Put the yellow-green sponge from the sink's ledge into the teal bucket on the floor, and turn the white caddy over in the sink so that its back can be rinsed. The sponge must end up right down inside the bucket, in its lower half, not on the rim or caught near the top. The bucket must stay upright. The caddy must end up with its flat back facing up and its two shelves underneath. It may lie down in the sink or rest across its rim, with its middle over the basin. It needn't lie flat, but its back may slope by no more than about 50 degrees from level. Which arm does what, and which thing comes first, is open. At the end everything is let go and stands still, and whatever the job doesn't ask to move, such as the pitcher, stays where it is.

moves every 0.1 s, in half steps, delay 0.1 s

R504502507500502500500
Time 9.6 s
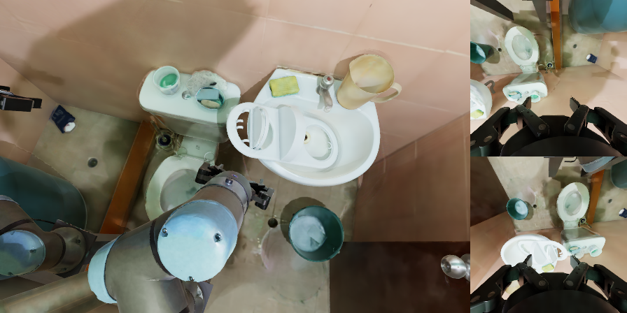C573 R501641283517588545407499537087 L370643334516589542407499537088

R507504517499504502500
R518510539497512505500
R526512555496516509500
R541516582497524511500
R548520599496528514500
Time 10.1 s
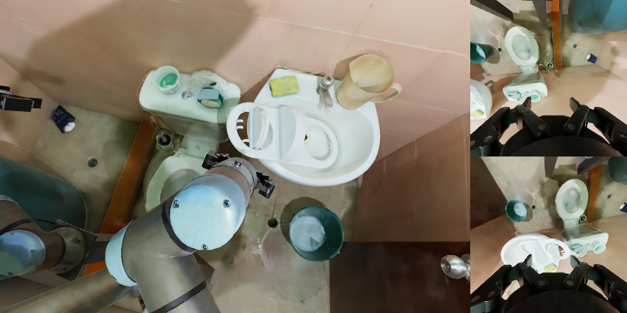C573 R504642289517589542410497543087 L370643334516589542407499537088

R556526621494534516500
R562528632492538517500
R566528639493540519500
R566530639495540518500
R565530637495540518500
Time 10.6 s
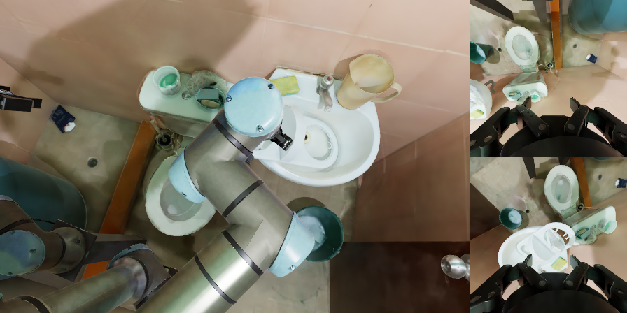C573 R518648319516593533428488568087 L370643334516589542407499537088

R565530637493540519500
R565530637493540519500
R565532637493540519500
R557552629495538518500
R550568623494534516500
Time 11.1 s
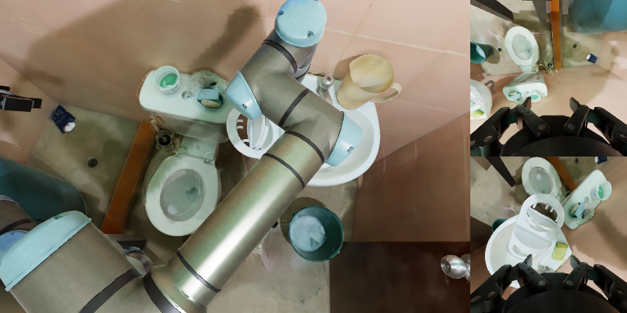C573 R533656350511596524455483588087 L370643334516589542407499537088

R535590600496528514500
R525598586495522512500
R515592560496518509494
R513578550498514507494
R507550531499508504494
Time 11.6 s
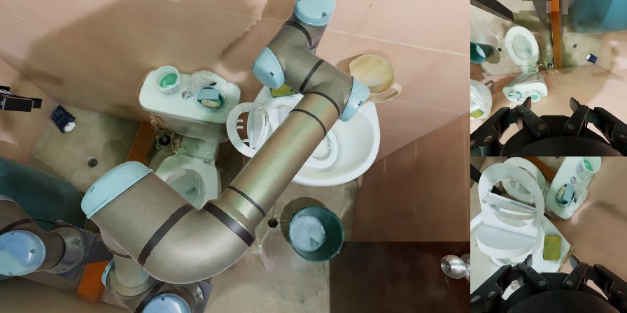C573 R540675370505598519475483595084 L370643334516589542407499537088

R505534524499504502500
R501514512
R500508506
hold
hold
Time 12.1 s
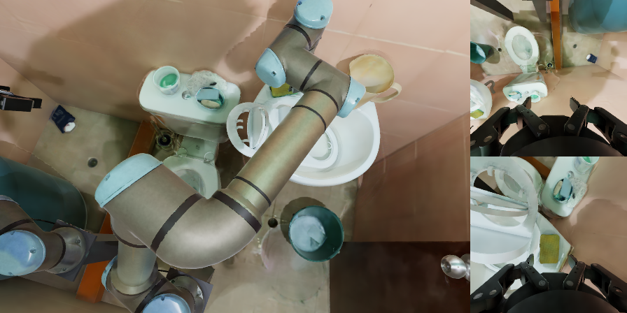C573 R541681374504598518478483596081 L370643334516589542407499537088

R499512502498502501500
R499522502496504501500
R497544505494506502500
R495558506492508502500
R496562507495506504500
R498558507
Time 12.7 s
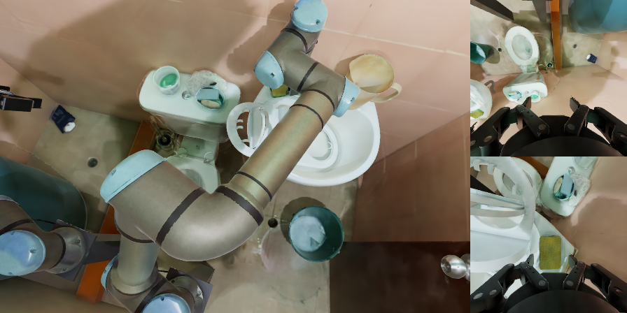C573 R541687375504599515481486597081 L370643334516589542407499537088

R500542506
R501532504
R501516502498500501494
R498512501498500501494
R500506500500500500460
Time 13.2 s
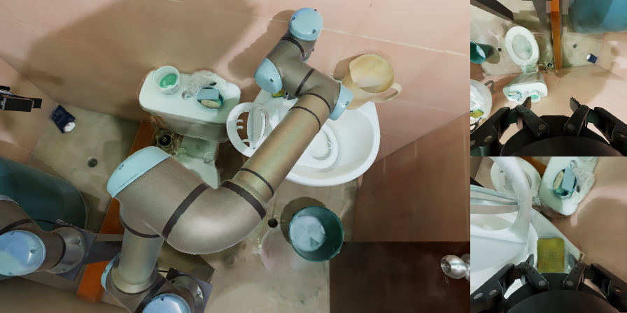C573 R540696376503599514483487598078 L370643334516589542407499537088

R500504500500500500460
R500502500500500500460
R500498500500500500460
R500500500500500500460
R500500500500500500460
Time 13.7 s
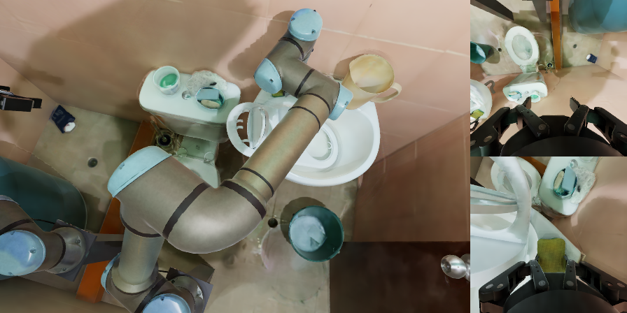C573 R540697376503599514483487598052 L370643334516589542407499537088

R499492496500500500460
R498482492
R496454480
R495432474
R501412454
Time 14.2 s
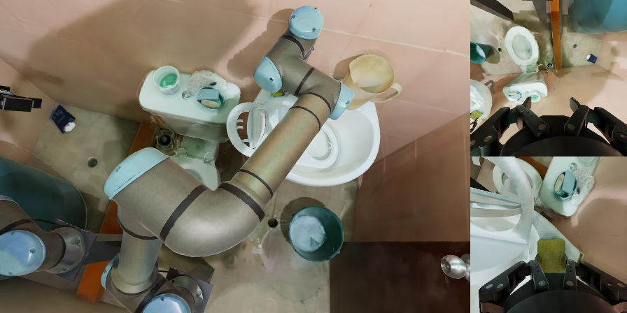C573 R540693374503599513483487598052 L370643334516589542407499537088

R505404440
R522410404
R533418384
R543432362
R544438360
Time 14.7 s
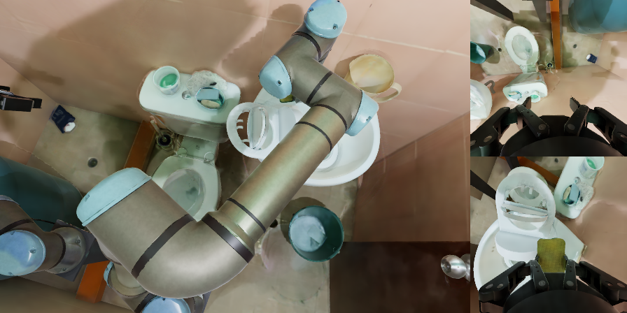C573 R544673355503599513483487598052 L370643334516589542407499537088

R542458352496500501490
R544470350
R541488346492500502490
R542498346492500502490
R541504346490500503490
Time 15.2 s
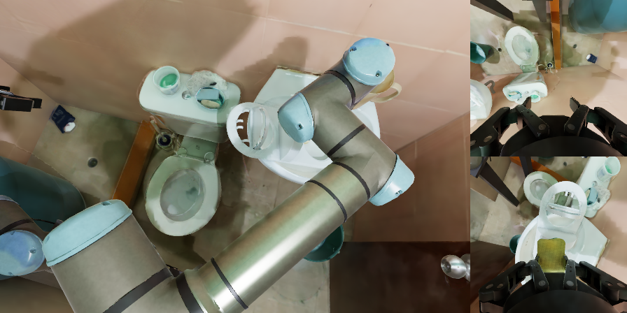C573 R554666321502599510483490598052 L370643334516589542407499537088

R540504345492500502490
R539510347492500502490
R539518347492500502490
R537544356492500502490
R535564363492500502490
